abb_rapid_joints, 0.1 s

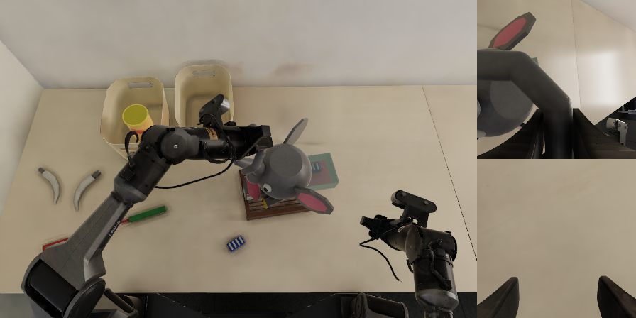R joints -12 53 -35 -2 56 10, 177 -344 161, 30 -14 -94, -40 -92 0, 57. L joints -35 93 -93 -36 52 -25, 319 -34 352, 30 -75 -59, -8 -64 76, 18. Camera 21 8 915, 42 1 -91, 0 -100 -1
T_ROB_R: MoveAbsJ [-12.0,52.8,-34.9,-2.2,56.2,10.4], vmax, fine, tool0;
T_ROB_R: g_MoveTo 57.3;
T_ROB_L: MoveAbsJ [-35.3,92.6,-93.3,-35.9,52.2,-24.6], vmax, fine, tool0;
T_ROB_L: g_MoveTo 18.5;

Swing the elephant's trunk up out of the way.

T_ROB_R: g_MoveTo 56.4;
T_ROB_L: MoveAbsJ [-35.6,92.8,-93.5,-36.5,52.7,-24.3], vmax, fine, tool0;
T_ROB_L: g_MoveTo 13.0;
